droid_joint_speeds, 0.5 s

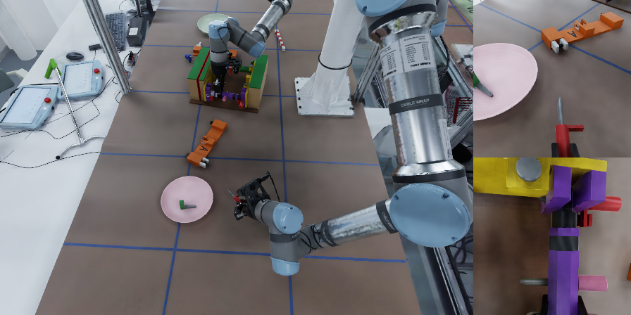R joints 32 -33 67 -72 117 -100, 500 62 64, -2 21 -98, 18 96 20, 31. L joints -47 -76 -72 -203 -110 -24, 383 634 67, 43 -51 -75, -77 -64 -1, 16. Camera 377 1112 1026, 3 -58 -82, -100 -4 0

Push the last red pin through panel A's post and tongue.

[0.00, 0.00, 0.00, 0.00, 0.00, 0.00, 1.00, -0.03, -0.06, -0.06, 0.09, -0.07, 0.13, 1.00]
